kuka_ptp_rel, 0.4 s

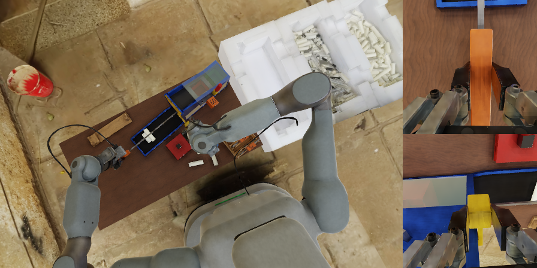R joints 33 72 -80 109 -26 9 -67, 422 50 358, 32 10 -94, -31 95 -1, 24. L joints 8 -17 49 -86 -17 22 57, 425 396 228, 8 -22 -97, -96 -29 -1, 20. Camera 275 58 1493, 8 -4 -100, -38 -92 0

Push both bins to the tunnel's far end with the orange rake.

R: PTP_REL {A1 -4.14, A2 1.21, A3 -3.33, A4 -2.30, A5 -5.08, A6 -2.02, A7 2.93}
R: GRIP(0.0)
L: PTP_REL {A1 -1.18, A2 -4.89, A3 -3.03, A4 11.16, A5 3.78, A6 -5.82, A7 6.50}
L: GRIP(0.0)
